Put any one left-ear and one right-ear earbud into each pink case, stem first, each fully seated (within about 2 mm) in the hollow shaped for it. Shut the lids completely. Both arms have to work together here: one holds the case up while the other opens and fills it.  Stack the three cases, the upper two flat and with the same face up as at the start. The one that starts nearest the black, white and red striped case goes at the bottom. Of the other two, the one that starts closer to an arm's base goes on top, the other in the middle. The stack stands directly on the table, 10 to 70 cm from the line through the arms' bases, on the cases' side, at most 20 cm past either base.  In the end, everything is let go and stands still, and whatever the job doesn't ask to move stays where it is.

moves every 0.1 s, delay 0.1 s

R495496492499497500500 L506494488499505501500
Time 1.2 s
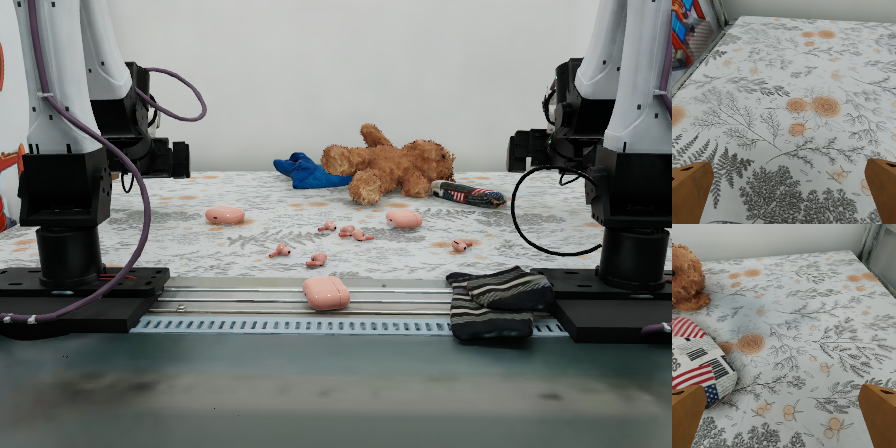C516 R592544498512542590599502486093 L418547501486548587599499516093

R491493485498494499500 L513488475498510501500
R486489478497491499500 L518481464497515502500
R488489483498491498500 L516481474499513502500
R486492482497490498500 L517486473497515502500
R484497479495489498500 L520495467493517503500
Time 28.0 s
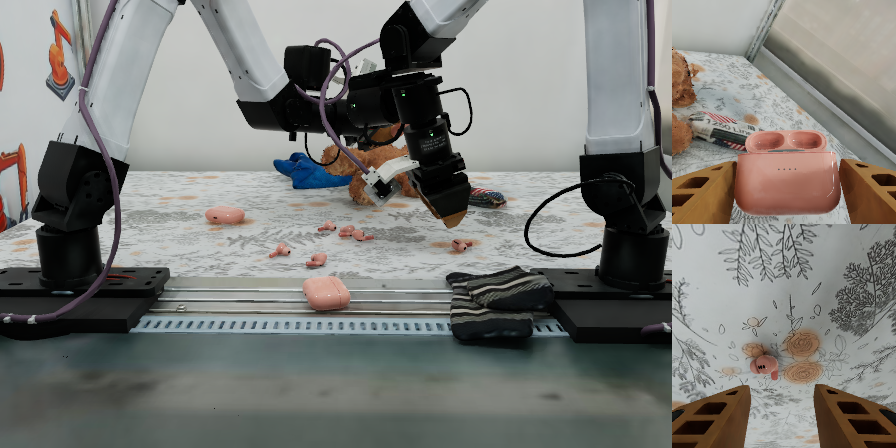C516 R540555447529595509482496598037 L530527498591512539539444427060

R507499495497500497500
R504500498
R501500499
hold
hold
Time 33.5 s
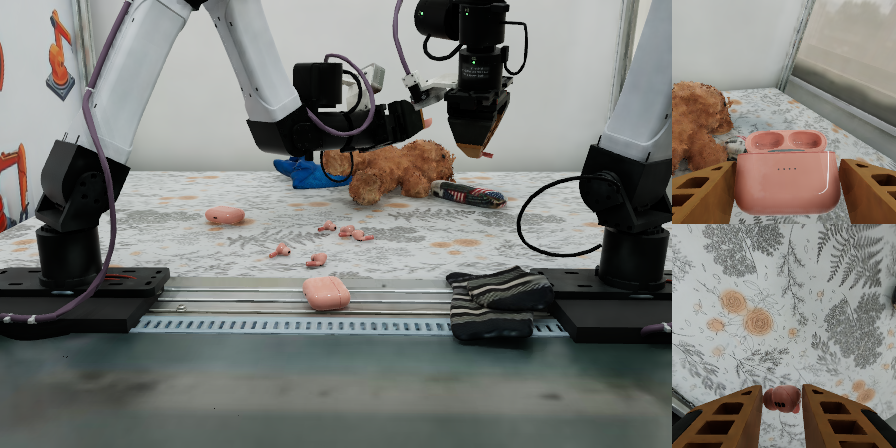C516 R551528459505597524555477580022 L531527498577501564561470427060

R500454523509521514500 L499481497514488499490
R498456523509521514500 L499482496513488499490
R498459524508521513500 L499483496512488499490
R497461525507521513500 L499484496511489500490
R496463527506522513500 L499483496511489500490
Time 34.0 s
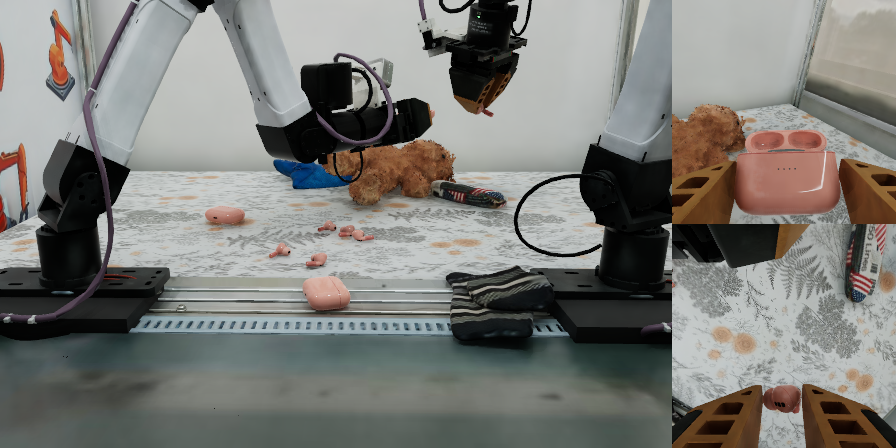C516 R552514467498595532578481560022 L531524496569495572570480432060

R495466528506522513500 L499481496510489500490
R495467528506523513500 L500481495510489500490
R495469527507522512500 L501480495509490499490
R495470527507522512500 L501478495509490499490
R495472527507523512500 L502476496509490499490
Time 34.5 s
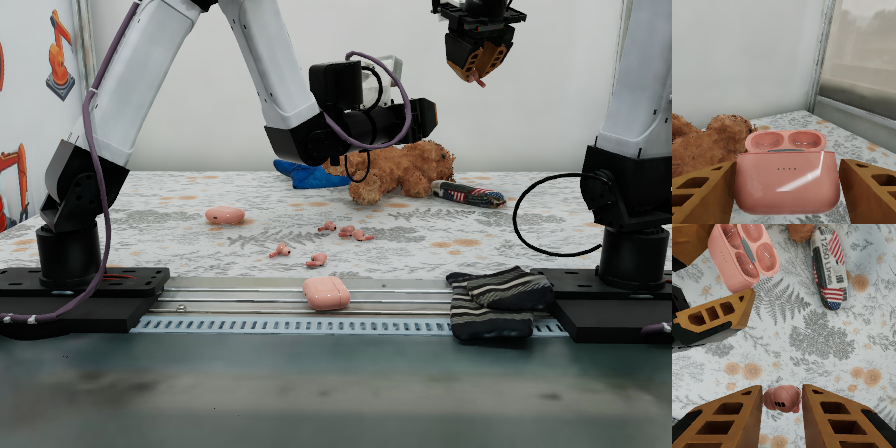C516 R551506476495593537592489538022 L532522494562492578577488437060

R495472528507523512500 L503474496510490499490
R494472529507524512500 L504472495510490498490
R493472529508524512500 L504469495510491498490
R492474529508525511500 L504470495509491498490
R493476528508525510500 L504471495508491498490
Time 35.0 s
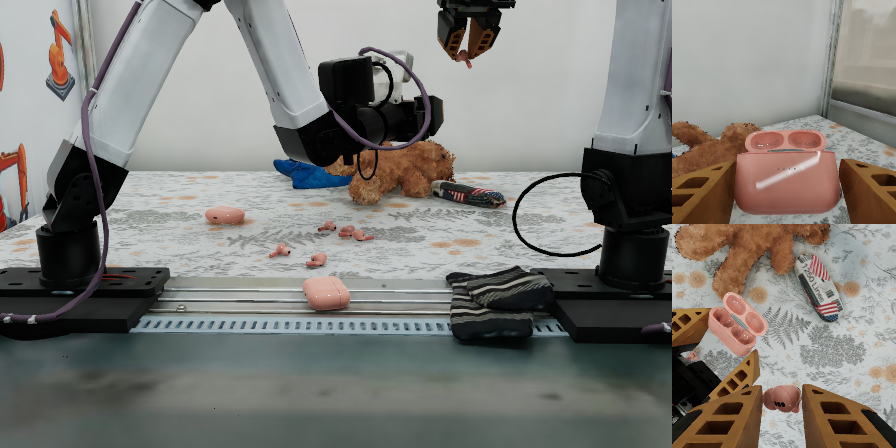C516 R548499485494590543599502511022 L532519491555490583583496444060

R493478528509525509500 L504470495509491498490
R493481526509524508500 L504470494508491498490
R495483521508519506500 L503472496507493497490
R493488514508515505500 L502475497507494497490
R492492508508512504500 L502476498507494497490
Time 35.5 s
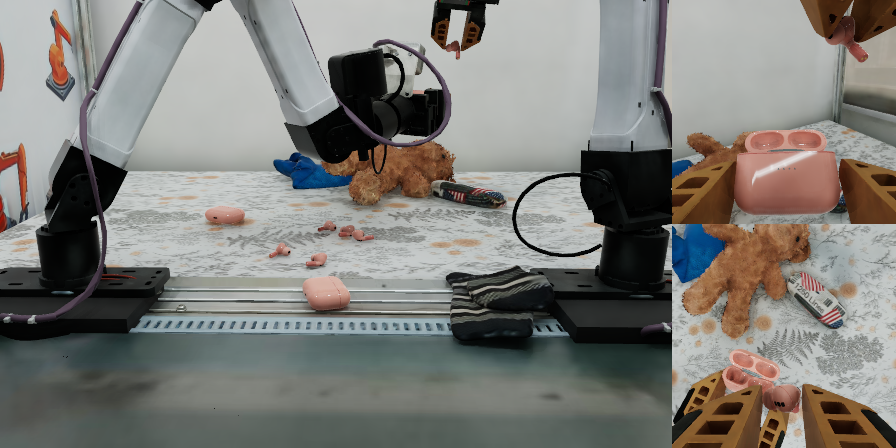C516 R547496492497589546598511485022 L533515489549487586587502451060

R491495506508510503500 L502477497506495496490
R491497506509508502500 L504478496506496496490
R491495508510508503500 L504480496505497496490
R491491509511507503500 L504480496505497496490
R492487509512507504500 L504481496505497496490
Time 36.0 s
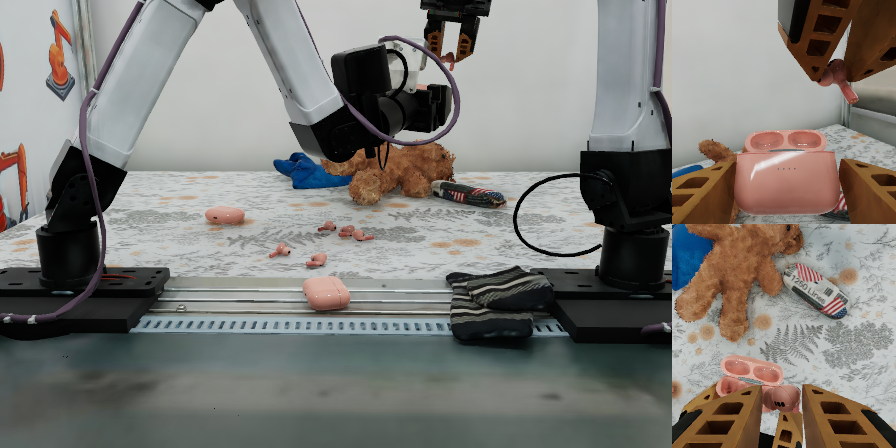C516 R545502491501589545596512475022 L533513489545484588589505455060

R494484508512505503500 L504481496505498496490
R495482508512503502500 L504483497504499496490
R496479508512502502500 L504484498504499496490
R496478508511501502500 L504484498503499495490
R497479507511501501500 L504484498503500495490
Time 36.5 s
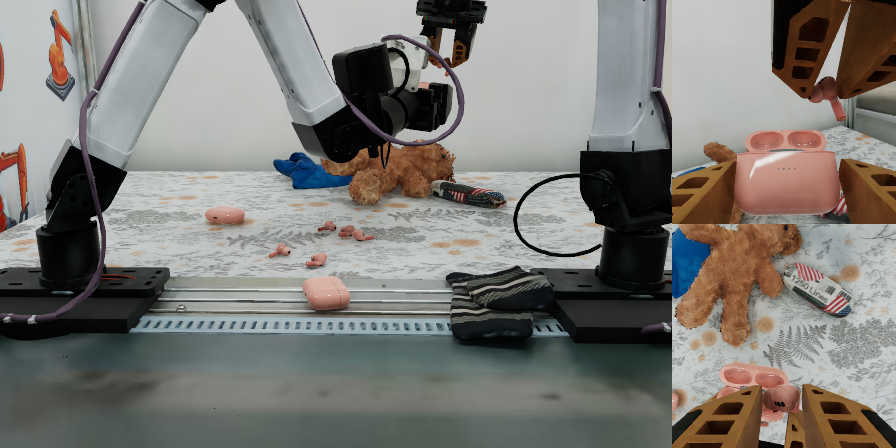C516 R544503491501589546595514471022 L533512489543483589590506458060

R497480506510500501500 L504486497503500496490
R497482506509500501500 L502491498502500497490
R498487505506500501500 L501496499
R499494504503500500500
R499498502
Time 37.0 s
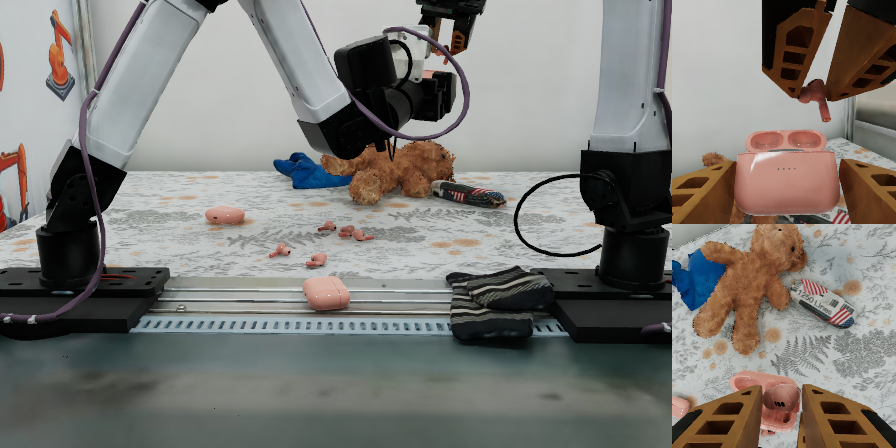C516 R544498493501584554594517472022 L534508488542478588591503458060

R499499501 L501502500
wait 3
R497502500499501500500
R496504500498502501500
R494507499497503501500
R495510499495504501500
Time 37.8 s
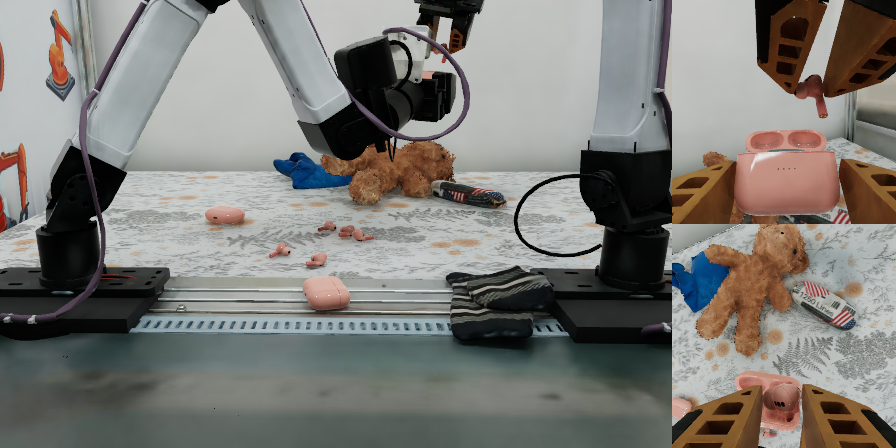C516 R543497493500584554594518472022 L534508488542478588591503458060

R495513498494504500500
R498514498494504499500
R500514497494503498500
R502512497494502498500
R503512497495502497500
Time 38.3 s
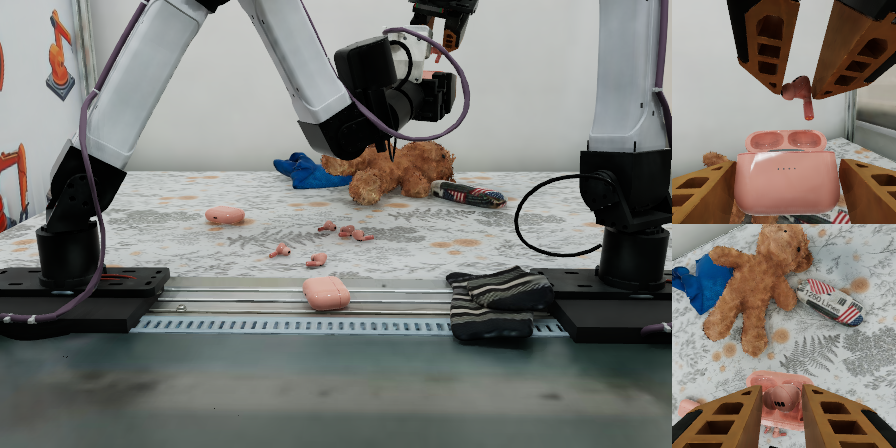C516 R541497493500584554593520469022 L534508488542478588591503458060

R503512497495501497500
R503512496494501497500
R502511496495501498500
R502508497496501498500
R501503498
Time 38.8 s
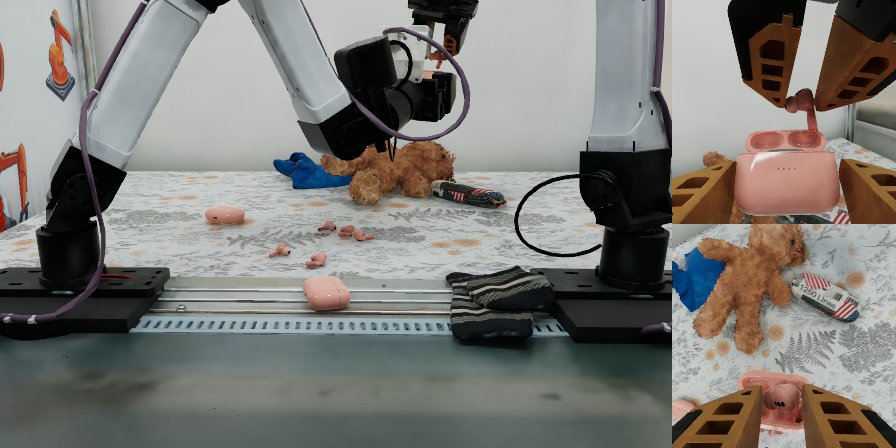C516 R541500492502586551593517467022 L534508488542478588591503458060

hold
hold
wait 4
R500501500
R499502498501500499500
R498505496
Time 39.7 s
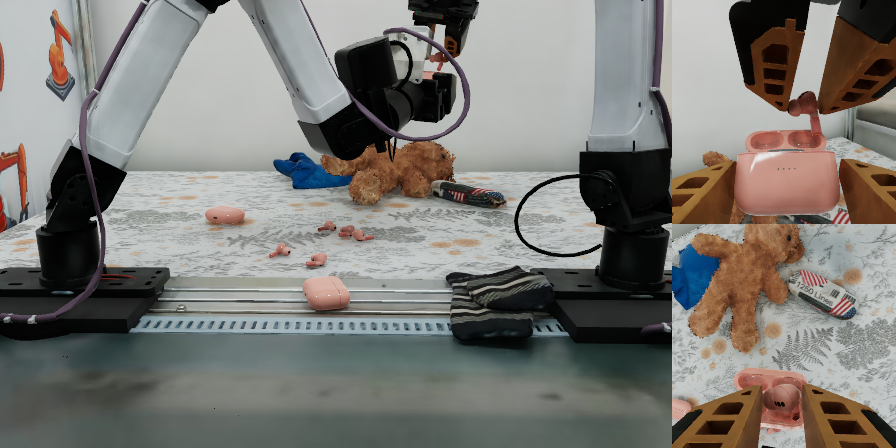C516 R541500492503587550593516467022 L534509488542479588591504458060

R498508494
R500508495
R500506496
R499503496503500501500
R498503494503500502500
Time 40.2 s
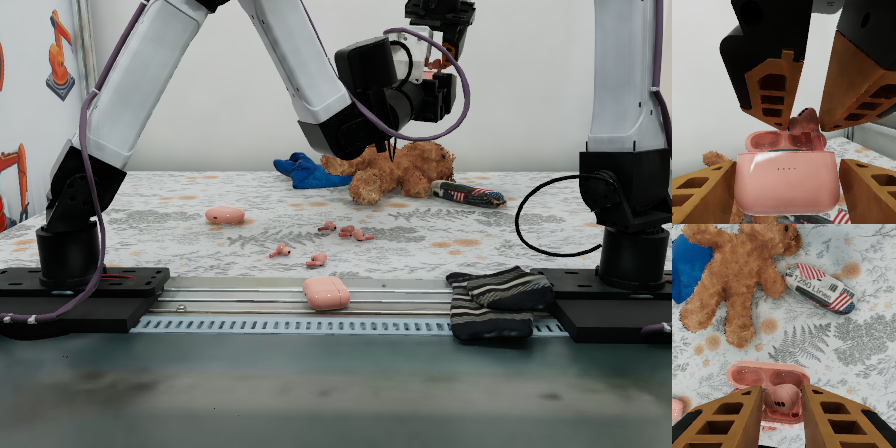C516 R540504490505588548593513467022 L534509488542479588591504458060

R498502493503500502500
R499498495504501503500
R500495497505501503500
R501495498505501503500
R500495498504500503500
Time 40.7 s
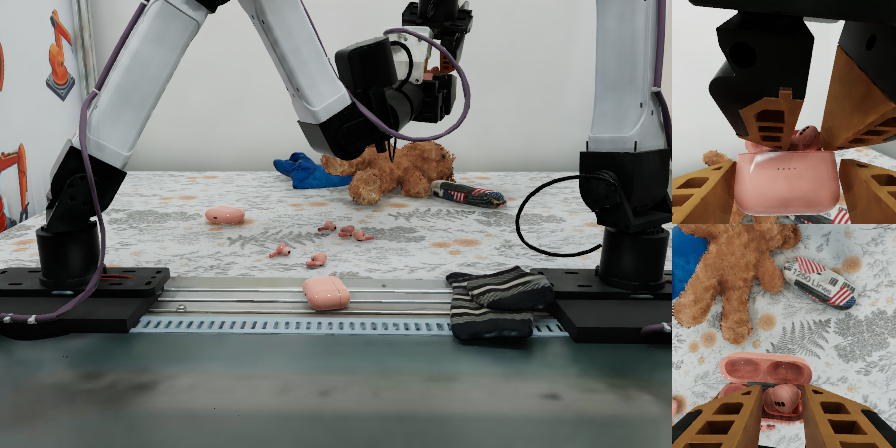C516 R540506489506588548593512467022 L534509488542479589591504458060

R500495498503500503500
R500495498503500503500
R501495498503500503500
R500495498503500502500
R499496499
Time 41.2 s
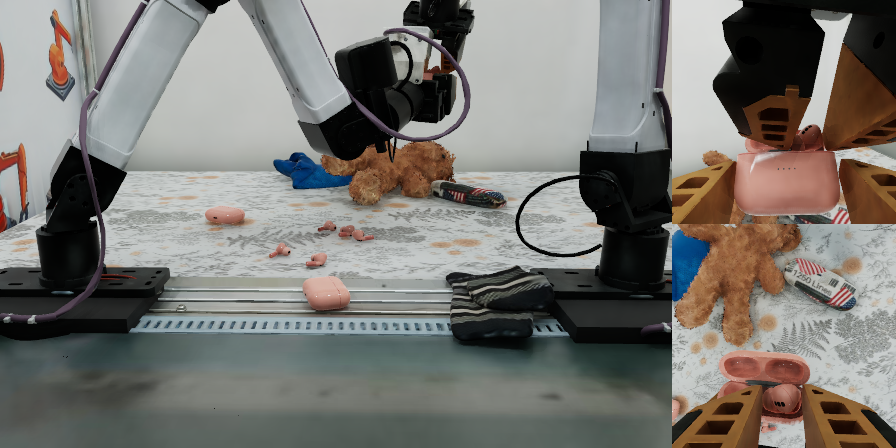C516 R540505488504586550593515467022 L534509488542479588591504458060

R499498500
hold
hold
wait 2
R500500500500500500514
R500500500500500500511
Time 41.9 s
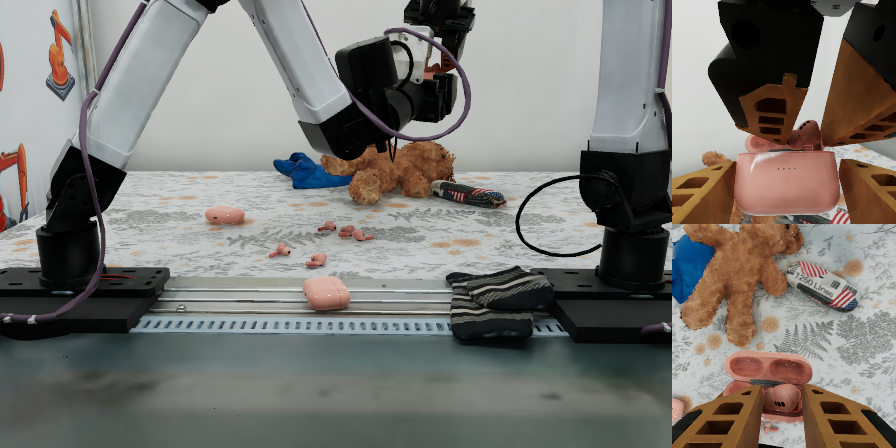C516 R540505488504586551593515467030 L534509488542479588591504458060

R500500500500500500506
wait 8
R502497501
R504492503
R506480506
R507468508
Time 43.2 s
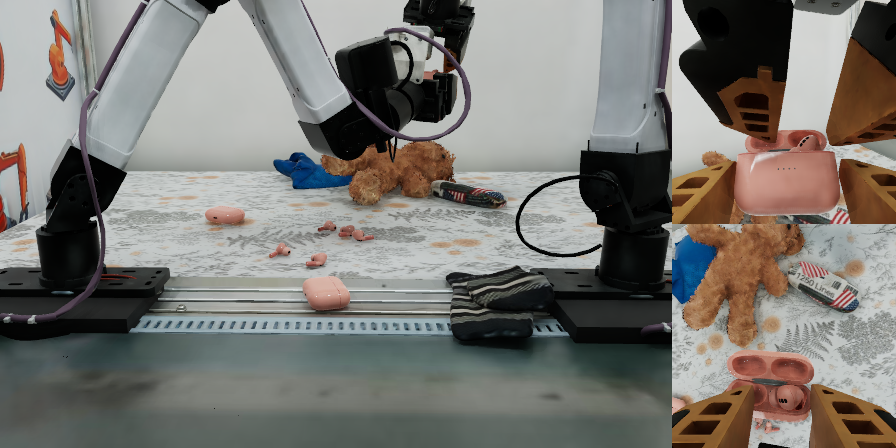C516 R539503488503586552593516467033 L534509488542479588591504458060

R498476509496499500500 L495506487498502502490
R492497507491498499500 L490512474496504505490
R487516503486497498500 L486515466495505506490
R481531504483497499500 L485506458495505504490
R475534506484497502500 L485495458495505501490
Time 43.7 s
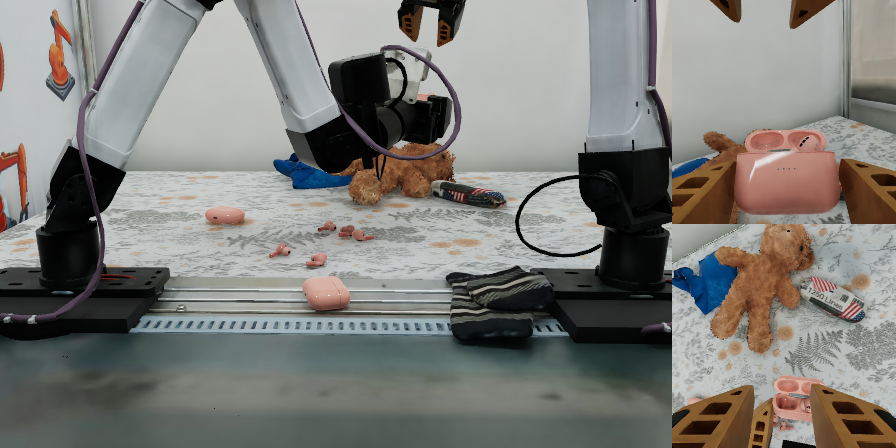C516 R536496493501586550593518467033 L532518480548488587588511453060

R473536508485498503500 L482495461495504501490
R470539505484498504500 L481500464494502502490
R467540503484498505500 L481505467494501503490
R467539500484497505500 L482506469494501503490
R467540494482497505500 L483505472495500502490
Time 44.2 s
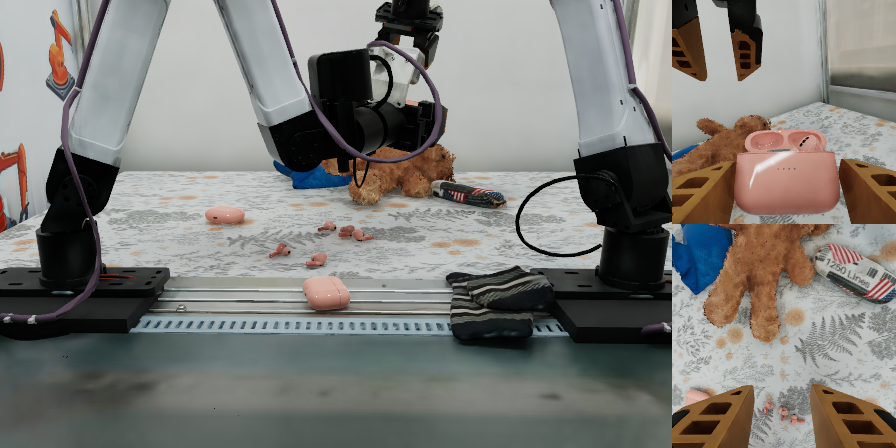C516 R526509497497593537592517466033 L528520465555495584583512446060

R467541490480498505500 L483503476495499501490
R469540486480498504500 L483501478496499500490
R470542480478498504500 L484500482496498500490
R472542474478498503500 L485498484497498499490
R474540472478499503500 L486497487497497499490
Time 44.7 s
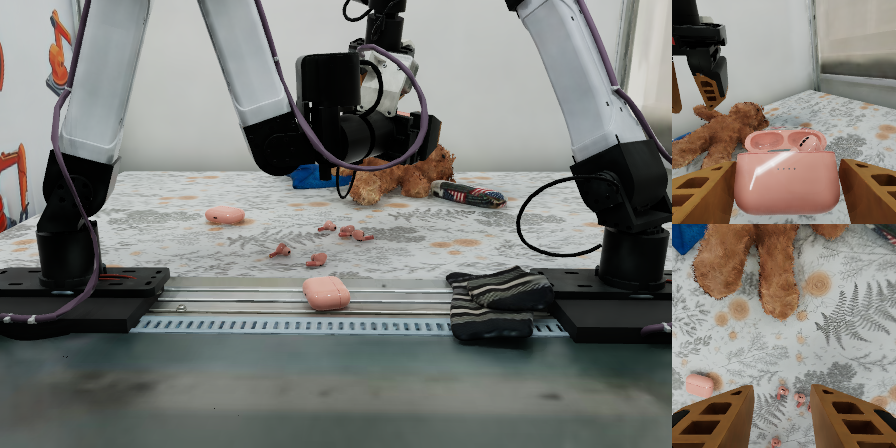C516 R515522495491597520592516465033 L525522457556499583582513444060

R475540470478499502500 L486498488498497499490
R476542468477499502500 L486497488498497499490
R478543466476500501500 L486497488498497499490
R479544464475500501500 L486495490498498498490
R481545462475500500500 L487494492498498498490
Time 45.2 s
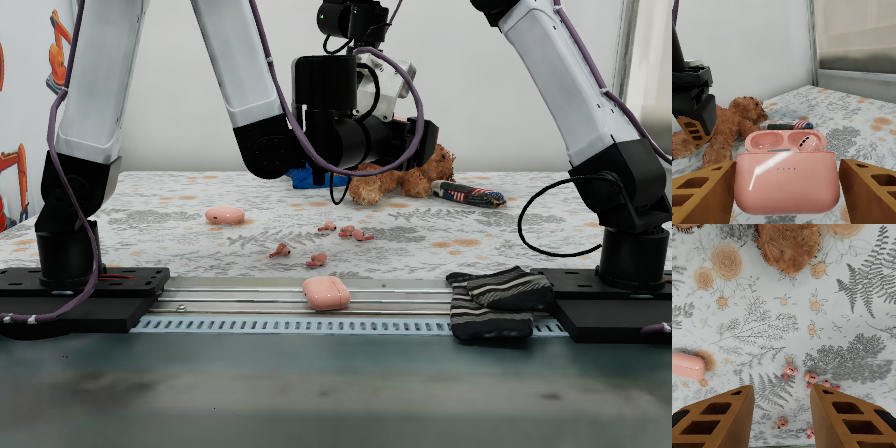C516 R506534488487599502592513463033 L523523453556501583582513444060

R484544462476500499500 L488495495498497498490
R490535467479500498500 L489495496498497498490
R493533471481500498500 L490496496
R495532474482500499500 L491496497
R497532475483500498500 L491496498
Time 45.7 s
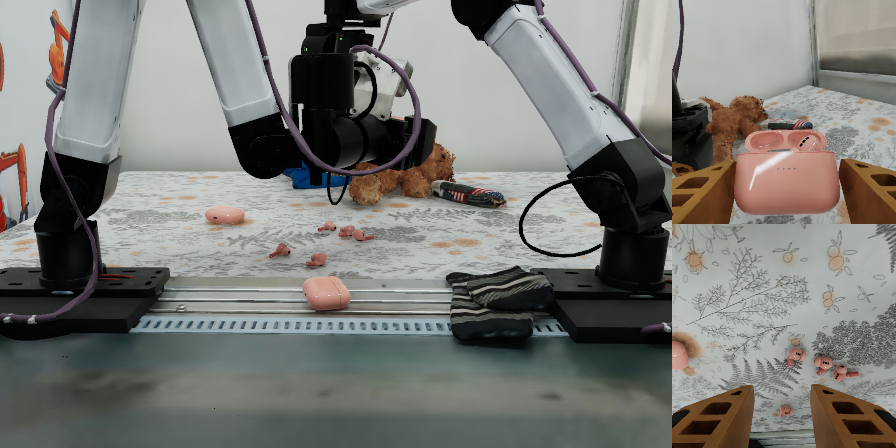C516 R501543481485598488592510462033 L523523452556501583582512445060

R497532476483500498500 L491496498
R496529479485500498500 L492496498
R496527481486500498500 L495498499
R497525482487500498500 L498501499
R497524482487500499500 L500503500
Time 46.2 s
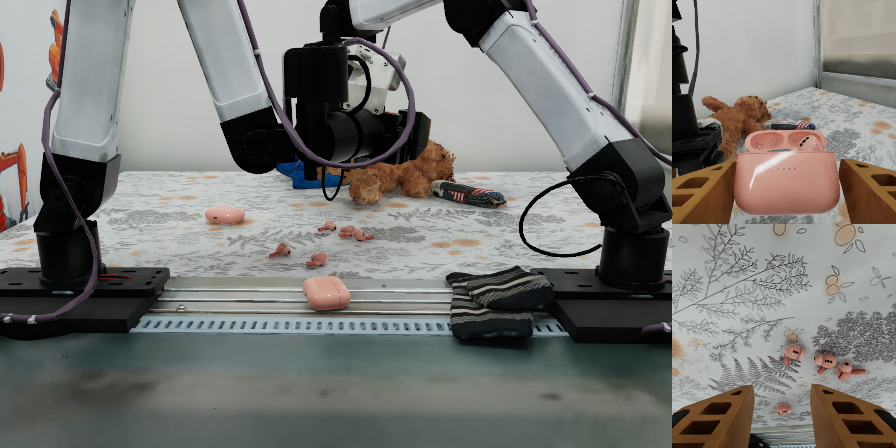C516 R500548478485597480592507461033 L520521451554500584584510446060

R497523482488500499500
R497523482488500498500
R498522483489500498500
R499520485489500498500
R500517486490500498500
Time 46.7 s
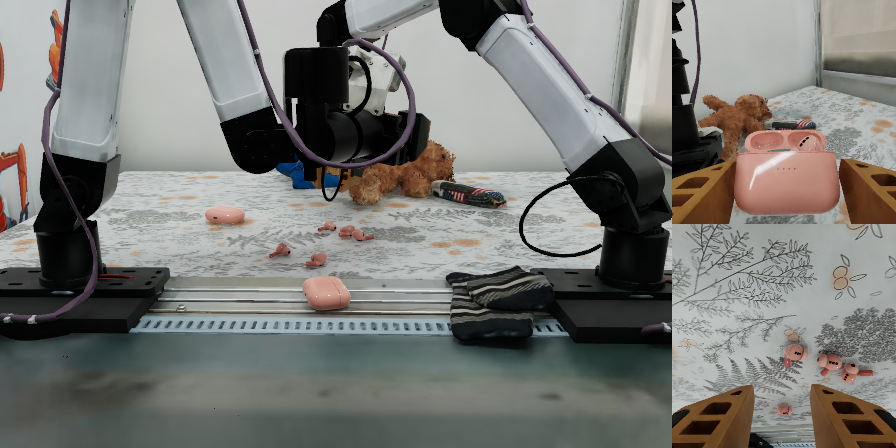C516 R498551476484596477592506461033 L520522451554501584584510446060

R501516487490500498500
R501516487491500498500
R501516487491500498500
R501513488492500498500
R502508490494500498500
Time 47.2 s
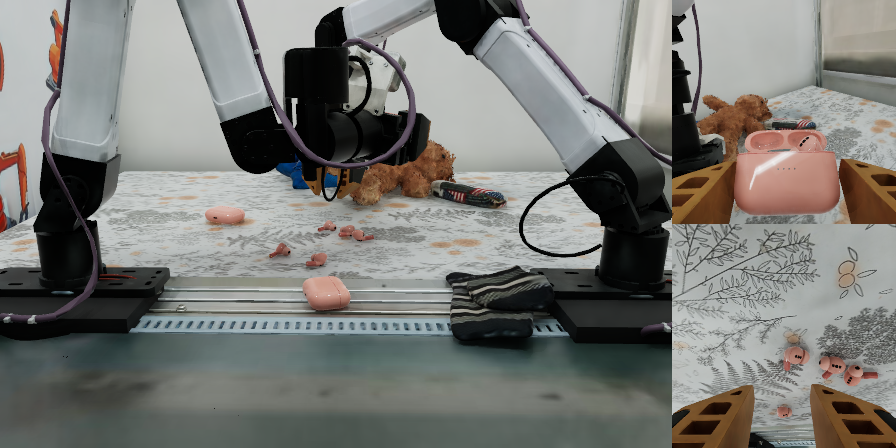C516 R498554475484595473592504461033 L520522451554501584584510446060

R503502492496500498500
R503498494497500498500
R503498495
R502499497
R501499500
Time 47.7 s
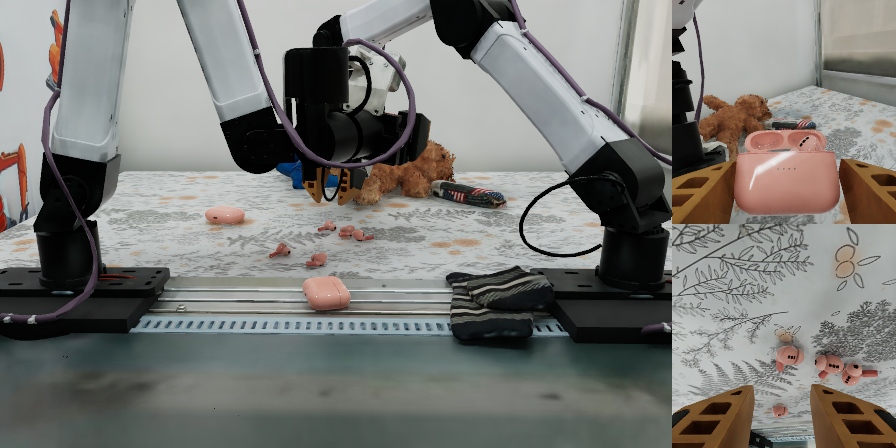C516 R499555472486594469592501461033 L520522451554501584584510446060

hold
R500499502
R499499503
R499498503
R499498503
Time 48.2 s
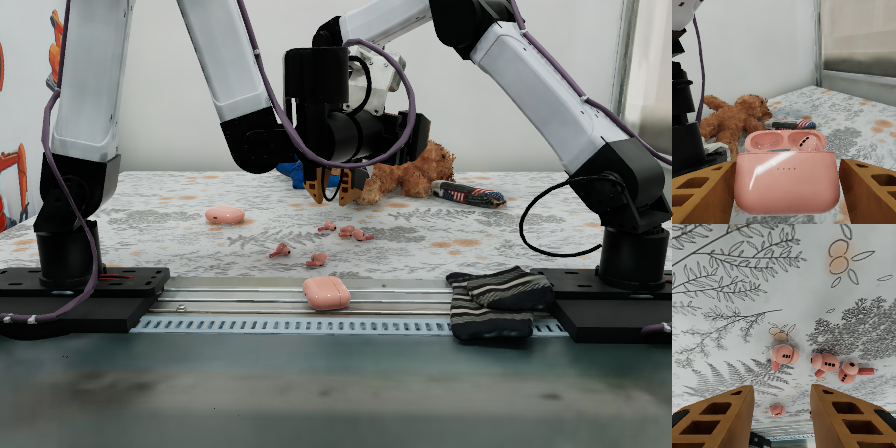C516 R499555472486594469592500461033 L520522451554501584584510446060

R499498502
R499499502
R499499502
R500499502
hold
hold
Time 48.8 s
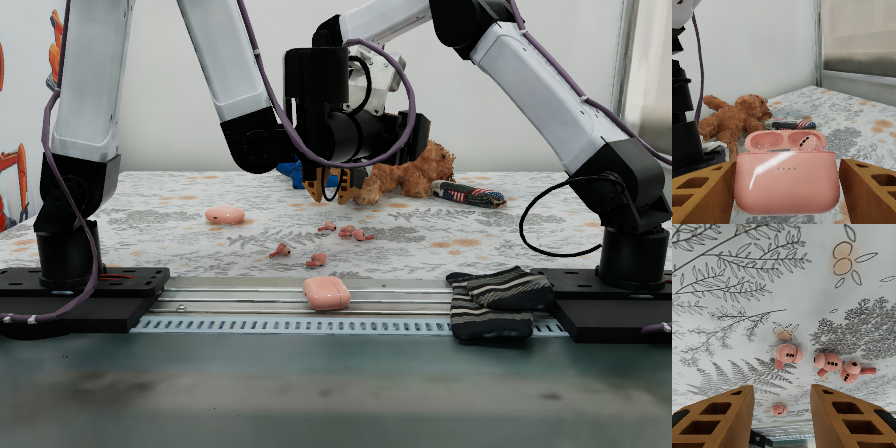C516 R498555473486594469592501461033 L520522451554501584584510446060

hold
R500508499
R500514498
R500518497
R500520497
R498517499502499501500
R497514500
R496513500
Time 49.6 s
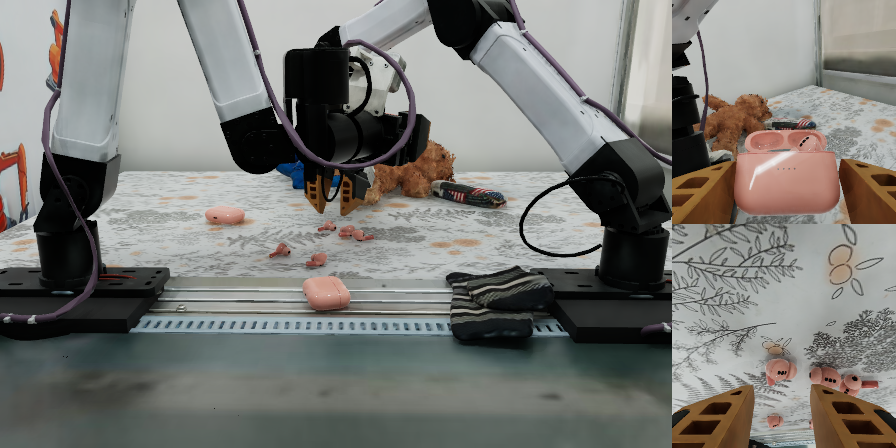C516 R499560471487594468592499461033 L520522451554501584584510446060

R497513500
R498514500
R498514500
R498512500
R499510500
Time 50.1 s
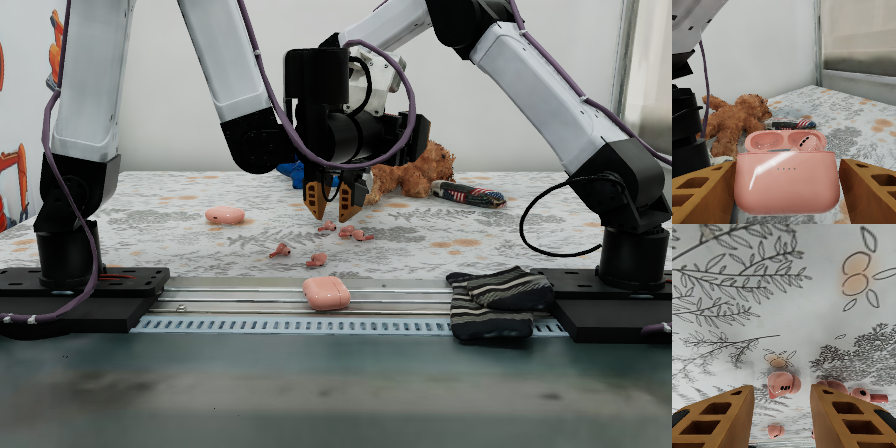C516 R499562472486594469592501461033 L520522451554501584584510446060

R499509499
R500509498
R500509498
R500508498
R499506499
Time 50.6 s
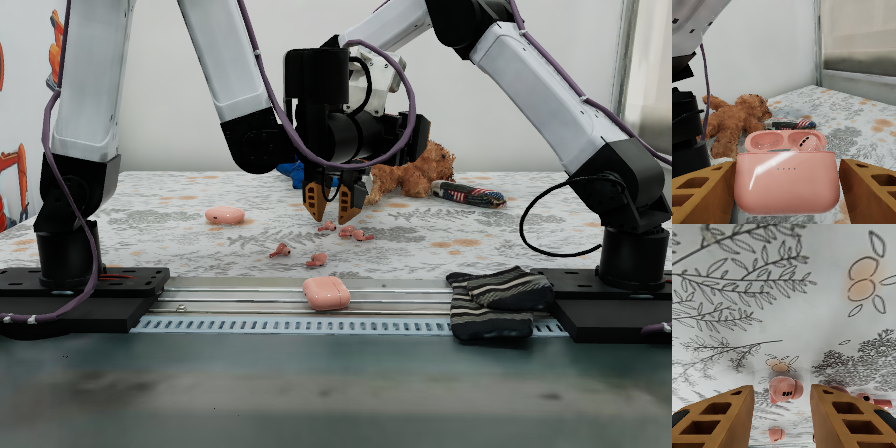C516 R499563471486594469592501461033 L520522451554501584584510446060

R499503501
R500502501
R501502500
hold
hold
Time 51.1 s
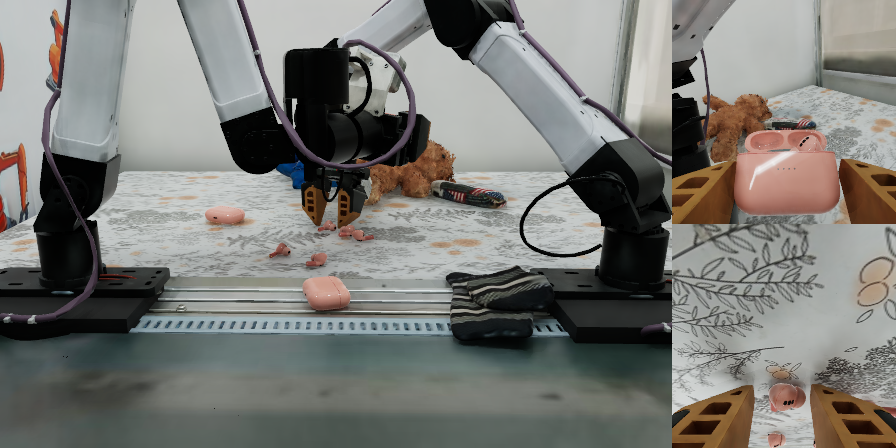C516 R498564471486594470592502461033 L520522451554501584584510446060

hold
hold
R500500500500500500483
R500500500500500500483
R500500500500500500491
R500500500500500500495
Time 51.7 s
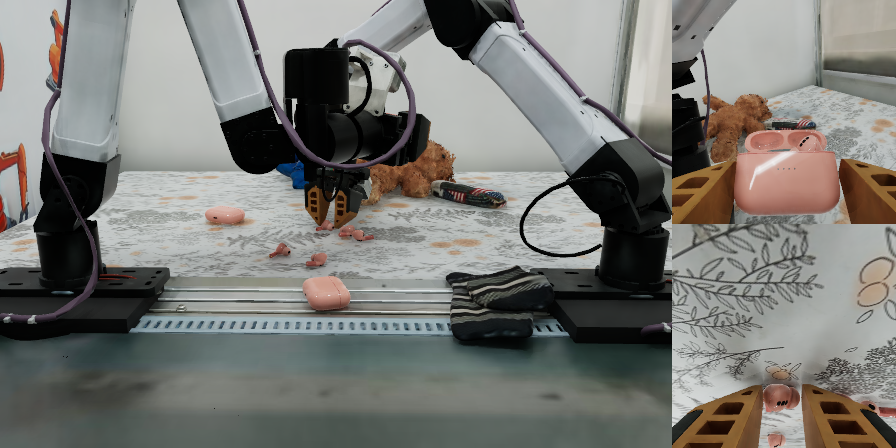C516 R498564471486594470592502461022 L520522451554501584584510446060

R500500500500500500495
R500500500500500500495
R498485503505502500505
R497471506510504500500
R495461508513505500500
R495447513518506502500
R494437519522508504500
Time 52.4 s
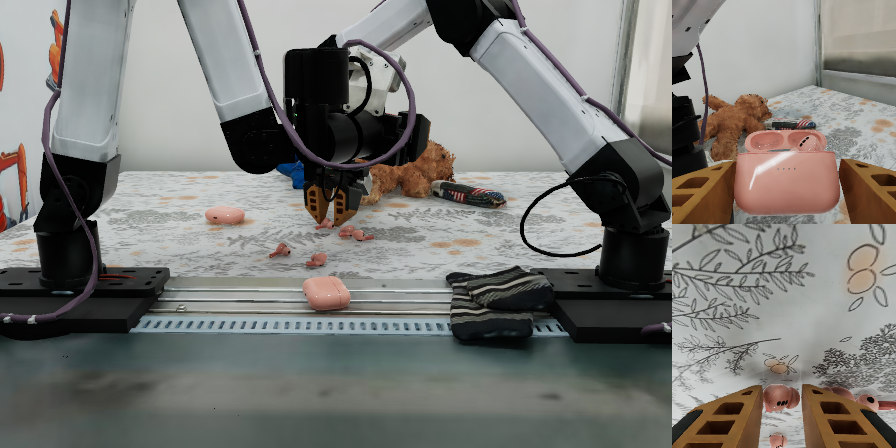C516 R497559472487597478591502458022 L520522451554501584584510446060

R496441520521508505500
R499442523521509504500
R503445523521509503500
R504452521518508502500
R509447523519508502500 L504501507501500500490
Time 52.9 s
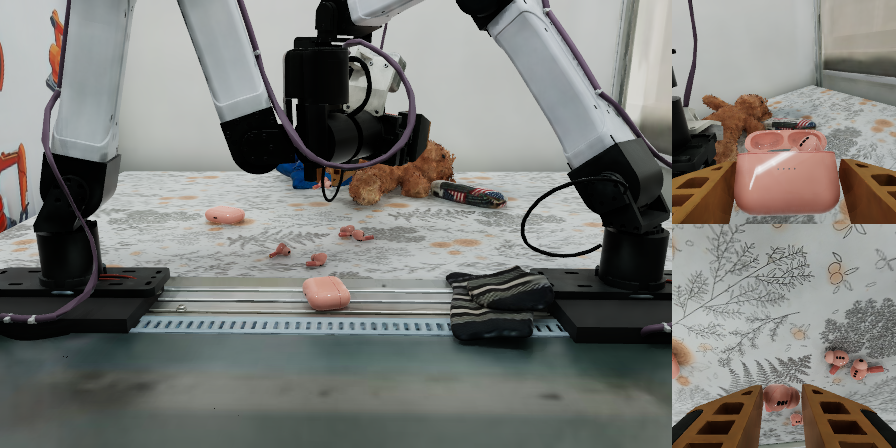C516 R498546477486599496587510452022 L520522451554501584584510446060

R514444525520508501500 L508502514502499500490
R517440527521509501500 L511502519
R524437528520508499500 L516497523503499498490
R530436528520508498500 L520492523504500496490
R534438526518507497500 L521492521504501496490
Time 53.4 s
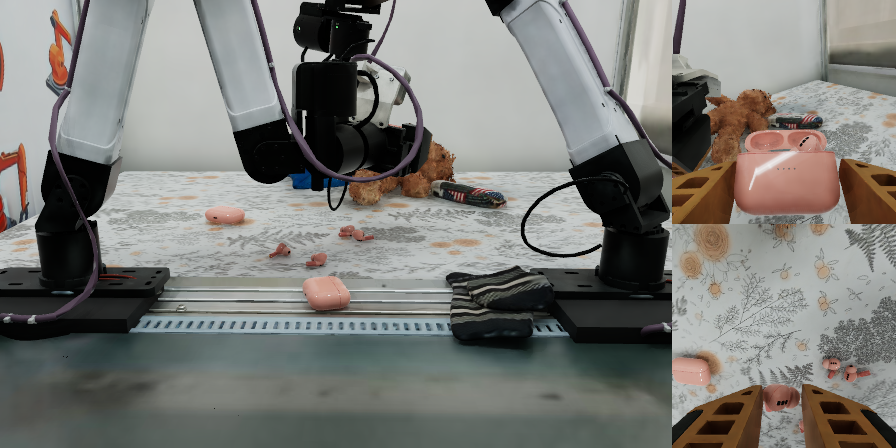C516 R503533484490598515584516448022 L523526458551501586585512449060

R542441525516506495500 L520493519504501496490
R545442524516505493500 L519492519504501496490
R547443522515504492500 L519491519504501497490
R549445519514502491500 L518490519504501497490
R550445518514500491500 L517490519504501497490
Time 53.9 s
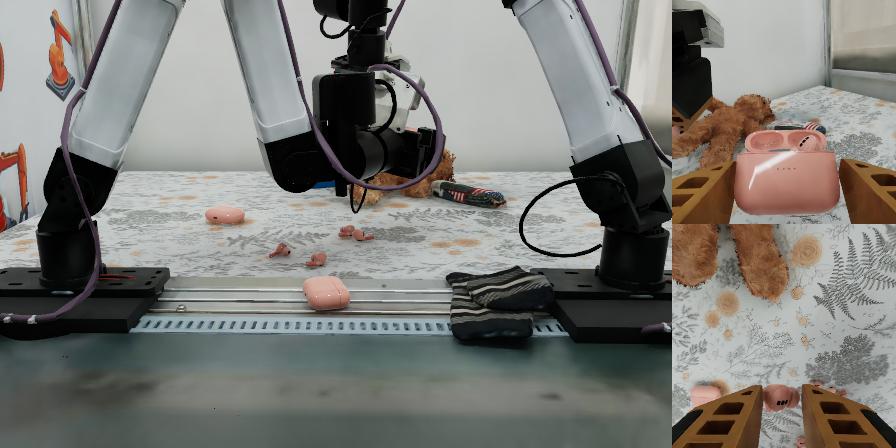C516 R515523490500597525582514444022 L528527464550498586586512450060

R550447516513499491500 L516490517505501498490
R551448515513499491500 L515490517505501498490
R551448515513498491500 L515489517505501498490
R552448515513498490500 L515488517505501498490
R553448515513498490500 L515487518505501498490
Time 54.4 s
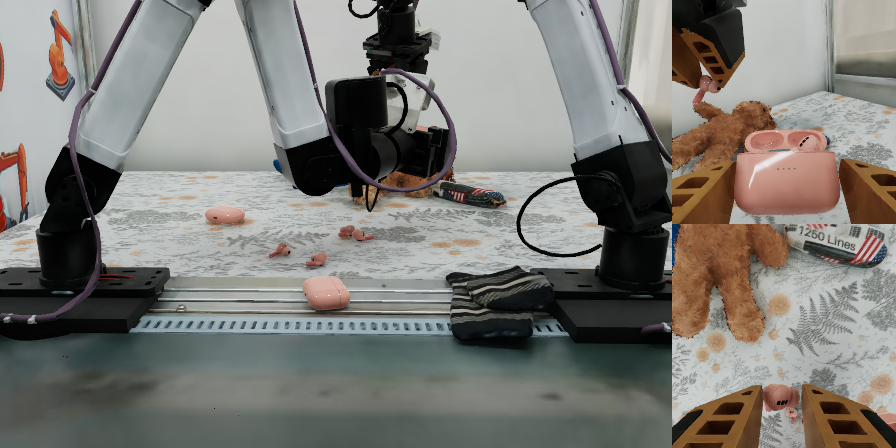C516 R530515496511594532583509445022 L532527470549495587587512451060

R554450514514498490500 L515486518505501498490
R554451512514498490500 L514486519505501499490
R541462505513498491500 L517481526507501499490
R528475499511497492500 L520478531509501499490
R516485497510497494500 L521477533509500499490
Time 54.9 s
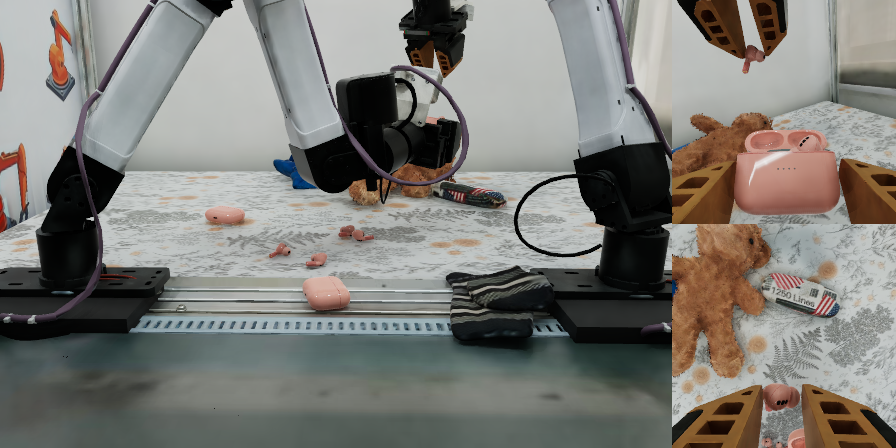C516 R545507498521590538584503446022 L536523478548489587588512453060

R510484503510498497500 L519480529509501500490
R506478507511499499500 L516482523507501501490
R504473508511499500500 L515485518506502502490
R504474506511499500500 L513487516506501502490
R504474505510499500500 L512490514505501503490
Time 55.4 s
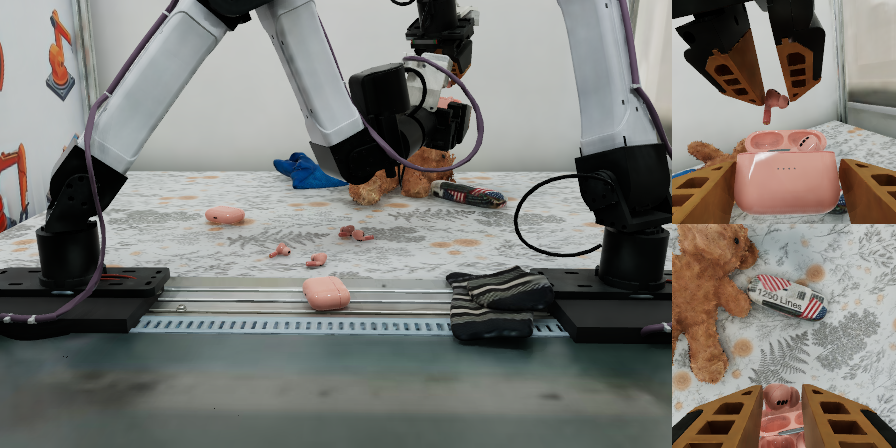C516 R547510497524589538584500446022 L541517487546481587589513456060

R504474505510498501500 L511493513504501503490
R503477504508498501500 L510494512503501503490
R502484503506499501500 L510493512503501503490
R501493503 L510494512503501503490
R500500503 L509495512503501504490
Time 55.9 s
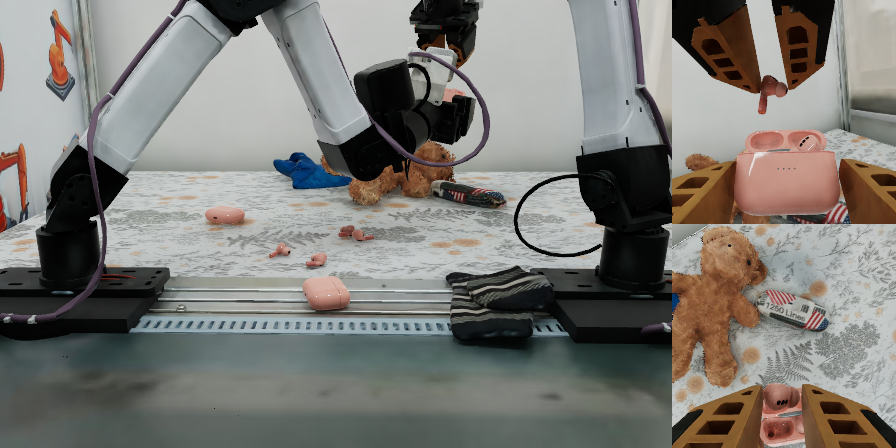C516 R548503498523586546585506448022 L542515489545478586589514457060

R499501502 L508498510502502504490
R499501502 L507499508502502504490
R500501501 L507499506501502503490
L507499505501501503490
L507499505501501503490
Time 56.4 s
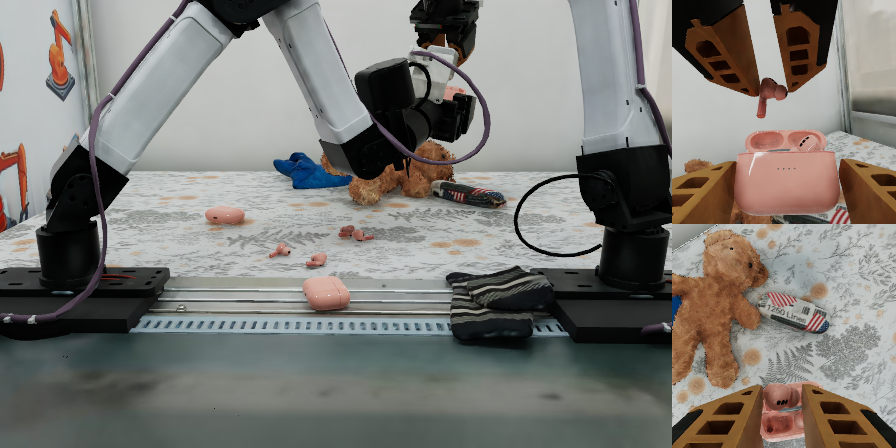C516 R548503498523586546585506448022 L543515491546477586589515456060

L507499505501501503490
L506500505501501503490
L503501504
L501501502
R499502500
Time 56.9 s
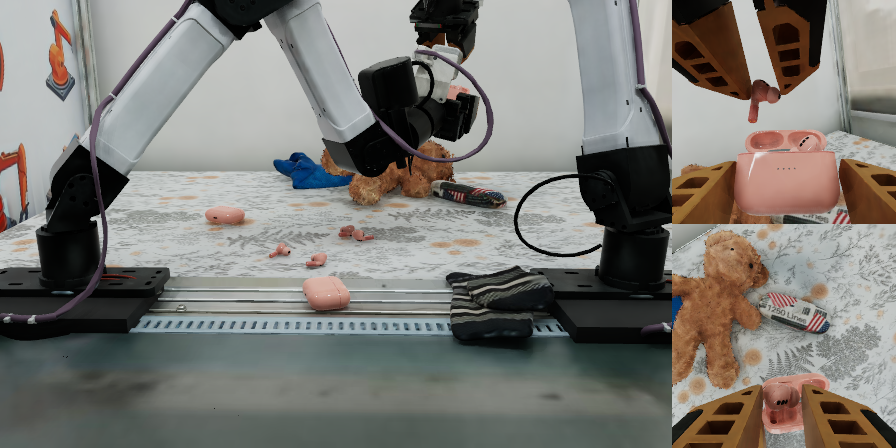C516 R548503499522585547585506448022 L544514492547478585588518456060

R499503500
R499503500
R500503500
R500507499497500501500
R500512497495500501500
R496516494495499501500
R494517492496499501500
R493518491496499501500
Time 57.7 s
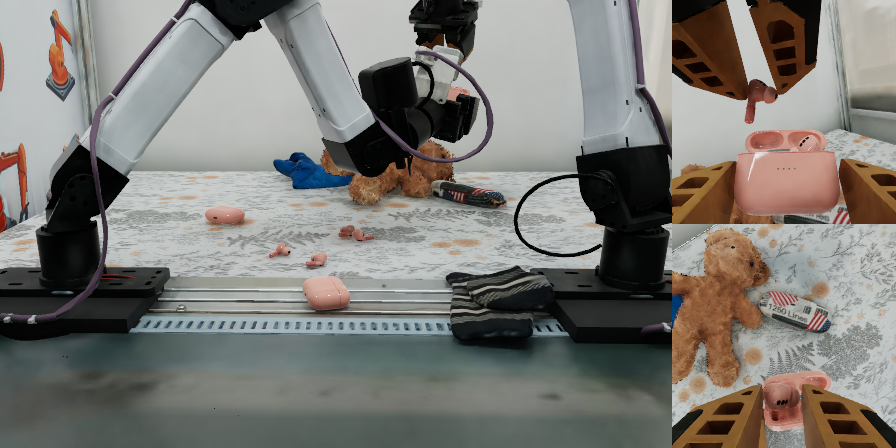C516 R548504498522586546585505448022 L544515492548478585588518456060

R494516490497499501500
R492512490
R491510489
R491507489
R493504490501501503500
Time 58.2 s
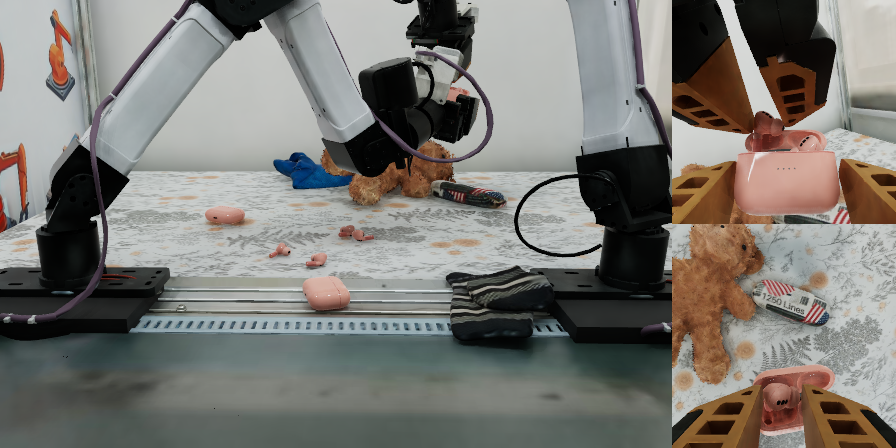C516 R546510497523587543586502449022 L544515492547479585588519456060

R495502491501501503500 L499497500
R497499492501501503500 L499497500
R498498493501501503500 L499497500
R498499493501501503500 L500497499
R498498493501501503500 L500497499
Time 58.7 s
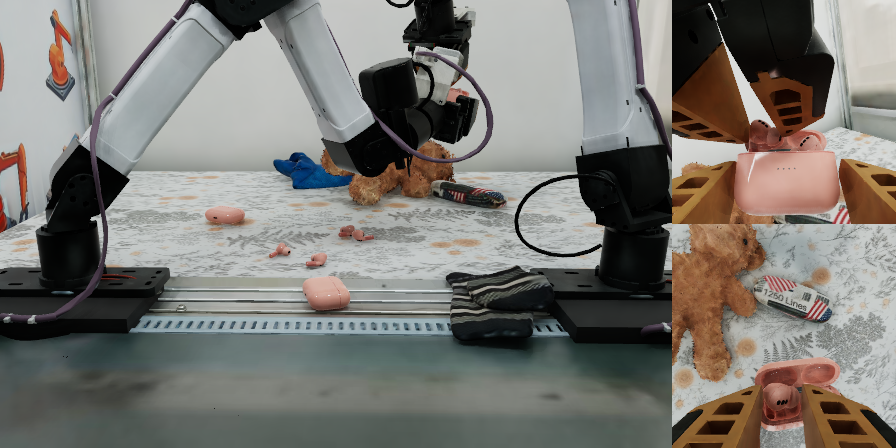C516 R545510496523587543586503449022 L544515493547479586588519456060

R498498493 L500497499
R499498495 L499498500
R499499497
hold
hold
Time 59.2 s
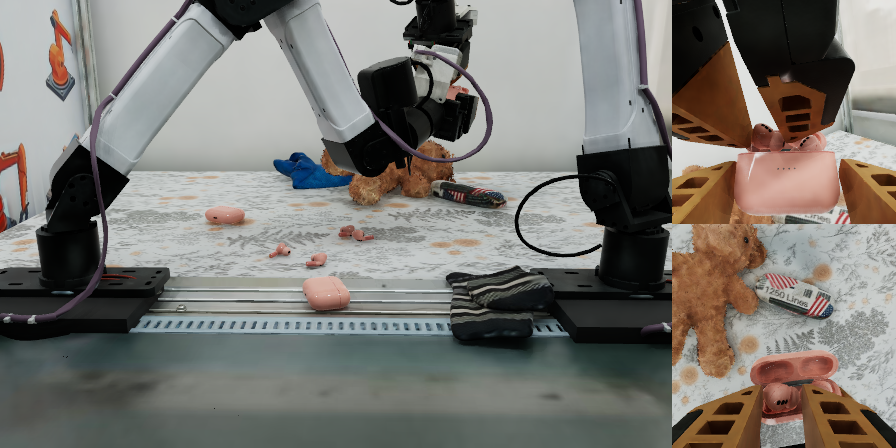C516 R545510495521588544585505448022 L544514492547477585588518456060

hold
R500501499500500500514
R500500499500500500511
R501500500500500500507
hold
